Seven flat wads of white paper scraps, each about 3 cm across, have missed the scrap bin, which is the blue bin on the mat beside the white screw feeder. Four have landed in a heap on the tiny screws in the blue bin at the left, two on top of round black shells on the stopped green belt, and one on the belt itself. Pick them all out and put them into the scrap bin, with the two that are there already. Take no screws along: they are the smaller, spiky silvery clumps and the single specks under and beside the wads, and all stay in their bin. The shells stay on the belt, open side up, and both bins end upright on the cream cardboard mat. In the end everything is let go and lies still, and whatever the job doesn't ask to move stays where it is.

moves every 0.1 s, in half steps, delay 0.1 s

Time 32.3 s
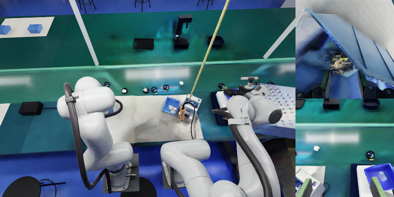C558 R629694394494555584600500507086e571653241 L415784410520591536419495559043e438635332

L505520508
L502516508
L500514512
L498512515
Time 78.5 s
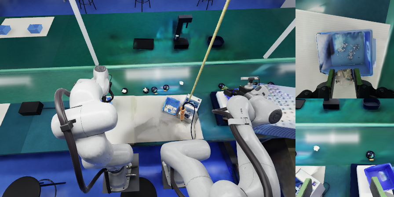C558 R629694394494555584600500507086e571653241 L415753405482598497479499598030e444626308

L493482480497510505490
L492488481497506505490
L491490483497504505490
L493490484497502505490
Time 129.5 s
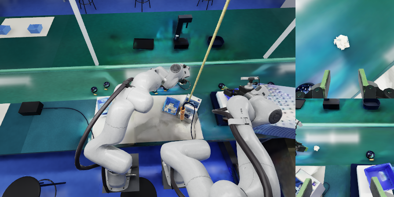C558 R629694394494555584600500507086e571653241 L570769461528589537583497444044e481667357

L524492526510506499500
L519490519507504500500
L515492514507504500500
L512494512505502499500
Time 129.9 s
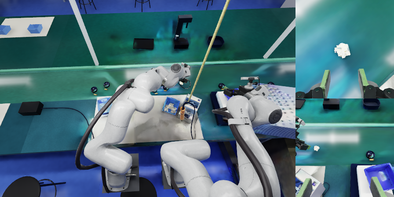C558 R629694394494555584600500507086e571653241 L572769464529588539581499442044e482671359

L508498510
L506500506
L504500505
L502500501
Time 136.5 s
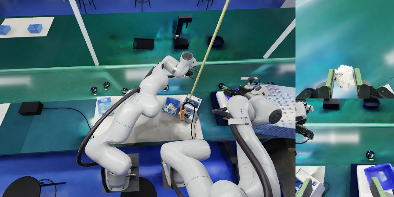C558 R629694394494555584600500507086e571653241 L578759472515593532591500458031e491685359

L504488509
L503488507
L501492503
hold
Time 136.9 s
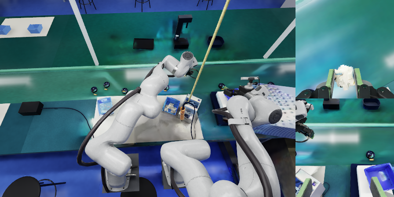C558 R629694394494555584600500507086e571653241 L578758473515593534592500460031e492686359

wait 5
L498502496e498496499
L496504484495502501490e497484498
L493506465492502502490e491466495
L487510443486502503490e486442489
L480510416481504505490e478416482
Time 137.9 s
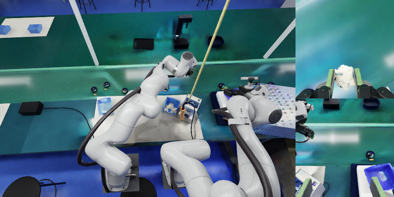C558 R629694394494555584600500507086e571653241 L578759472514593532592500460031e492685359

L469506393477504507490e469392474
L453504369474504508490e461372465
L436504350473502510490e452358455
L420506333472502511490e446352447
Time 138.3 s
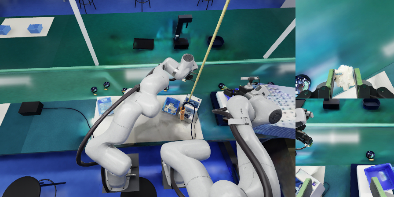C558 R629694394494555584600500507086e571653241 L576763460512597523591498459030e490677357

L408508323474500512490e441354439
L398508320474500512490e438360432
L394508322477500512490e438370428
L394508334479498511490e443384428
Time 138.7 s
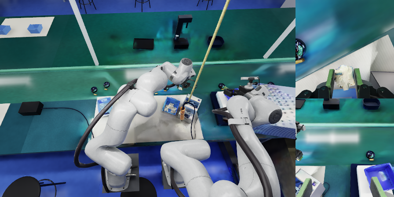C558 R629694394494555584600500507086e571653241 L566766439506599510591499459030e485662351

L402506353485498510490e448400431
L418502376490498505490e455418438
L441498408493500503490e464438451
L462492440e472456465
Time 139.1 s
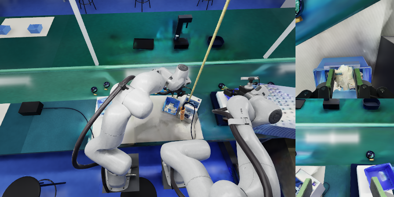C558 R629694394494555584600500507086e571653241 L554769421499600501592501461030e480650344

L479490462
L491490476
L495492481
L498494485
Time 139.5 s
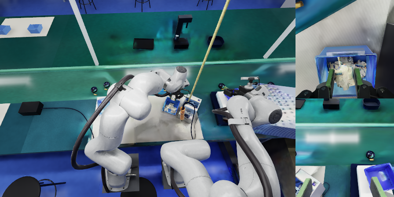C558 R629694394494555584600500507086e571653241 L551768417498600499592502461030e478647341

L499494486
L498494487
L498494492
L499496495
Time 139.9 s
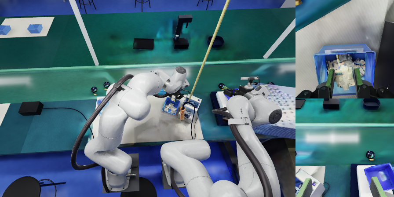C558 R629694394494555584600500507086e571653241 L551768415499600500592500460030e477646341

hold
hold
hold
hold
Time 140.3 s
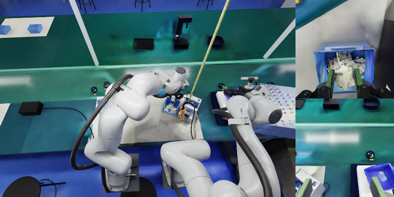C558 R629694394494555584600500507086e571653241 L550767415500600500592500460030e477645340

hold
hold
hold
hold
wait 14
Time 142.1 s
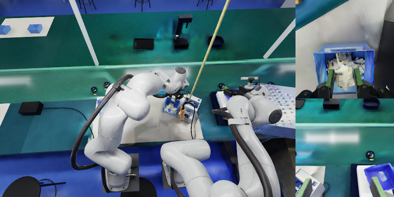C558 R629694394494555584600500507086e571653241 L551768415500600500592500460030e477646340

L499522495500496500490
L499546490500492500490
L498560492500492500490
L498566492500492500490
L494556494502494501490
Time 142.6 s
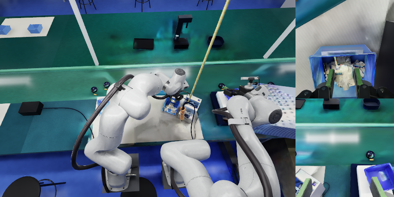C558 R629694394494555584600500507086e571653241 L551773414501600499592499461030e478648342

L496542495503494502490
L495528497503496502490
L495520497505496503490
L494512499505496503514
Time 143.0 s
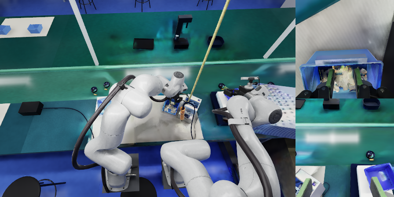C558 R629694394494555584600500507086e571653241 L551780414502600498592498462030e479651345

L492506498504496505514
L492502498504496505514
L492500498504496505507
L492500498504496505500
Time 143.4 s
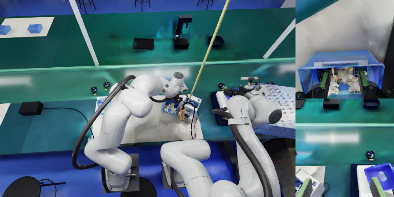C558 R629694394494555584600500507086e571653241 L551781414502600498592498462044e479651345

L492500498504496505500
L492500498504498505500
L494500499
L494498499
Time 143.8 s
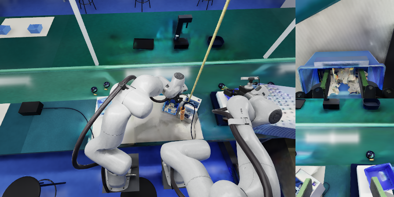C558 R629694394494555584600500507086e571653241 L551781414500600499593499463044e480651345

L494498499
L494498499
L492466493
L490436489
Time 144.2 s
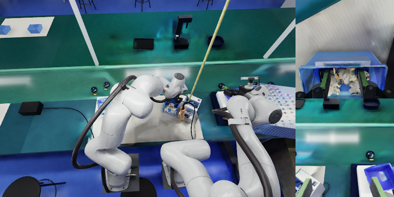C558 R629694394494555584600500507086e571653241 L551782414499600500593500463044e480651344

L491410488
L490398485
L485380482
L481368477494498499500
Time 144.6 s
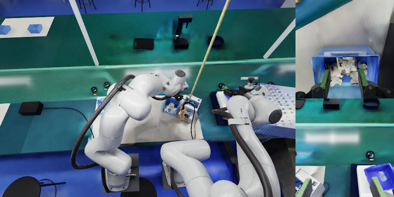C558 R629694394494555584600500507086e571653241 L550770415499600503593502463044e477646340

L469362474492500498500
L459360471492502498500
L467402473492504498500
L479446473492504498500
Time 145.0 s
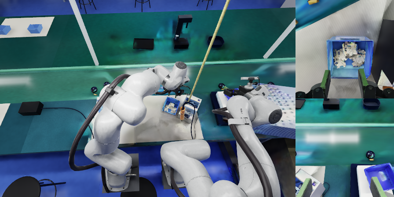C558 R629694394494555584600500507086e571653241 L546750414499600503594503466044e473638332

L491484476490506497500
L500504477490506497500
L504508481490506497500
L505504487490506497500
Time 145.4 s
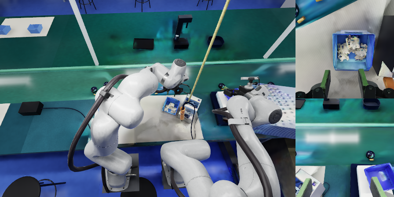C558 R629694394494555584600500507086e571653241 L544746413498600503594503466044e470636328

L505500491493504496500
L504498498
hold
hold
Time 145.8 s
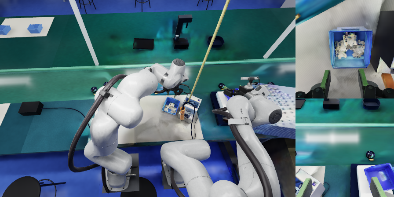C558 R629694394494555584600500507086e571653241 L544746411500600500593500464044e470635328

hold
hold
L502498504
L502498504
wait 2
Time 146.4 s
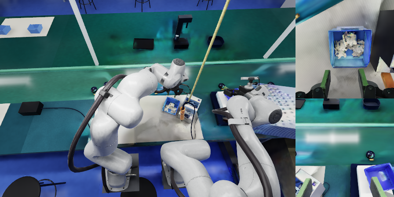C558 R629694394494555584600500507086e571653241 L544746411500600500593500463044e470635328

hold
hold
hold
hold
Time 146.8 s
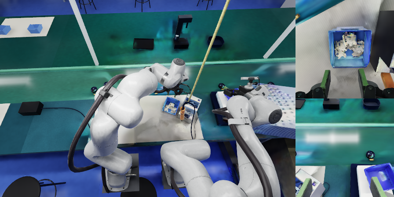C558 R629694394494555584600500507086e571653241 L545746411500600500593500463044e470636329

hold
hold
hold
hold
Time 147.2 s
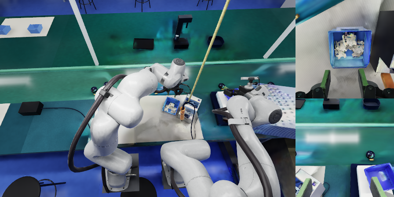C558 R629694394494555584600500507086e571653241 L545746411500600500593500464044e470636329

hold
hold
hold
hold
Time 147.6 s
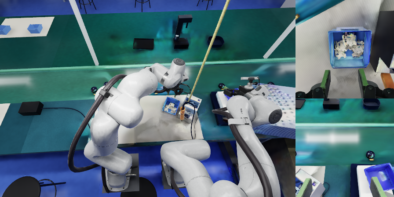C558 R629694394494555584600500507086e571653241 L545746411500600500593500464044e470636329

done
